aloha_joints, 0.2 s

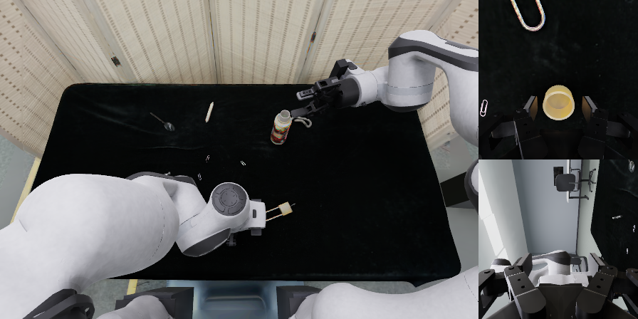R joints -50 42 39 -100 48 80 -85, 538 -182 279, -28 96 0, -1 0 -100, 70. L joints -12 8 -27 -161 19 167 -11, 265 0 29, 0 1 -100, -100 3 0, 57. Camera 135 -25 852, 40 0 -92, -1 -100 -1
[-0.208, 0.136, -0.479, -2.807, 0.328, 2.913, -0.187, 0.67, -0.880, 0.734, 0.673, -1.741, 0.844, 1.392, -1.486, 0.82]

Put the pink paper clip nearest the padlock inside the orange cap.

[-0.167, 0.101, -0.534, -2.818, 0.220, 2.896, -0.106, 1.00, -0.880, 0.734, 0.673, -1.741, 0.844, 1.392, -1.486, 0.83]
